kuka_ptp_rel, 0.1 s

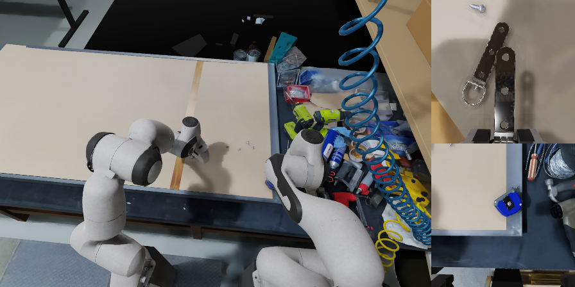R joints 1 -38 -1 -158 1 120 45, 330 -301 264, -1 2 -100, 0 -100 -2, 78. L joints -19 25 -1 -126 3 151 59, 522 117 41, 0 2 -100, -60 -80 -2, 20. Camera -127 -40 1154, 55 3 -83, 9 -100 2

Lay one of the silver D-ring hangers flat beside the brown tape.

L: PTP_REL {A1 -0.68, A2 -1.32, A3 2.20, A4 -2.37, A5 -1.12, A6 1.05, A7 -7.57}
L: GRIP(17.7)
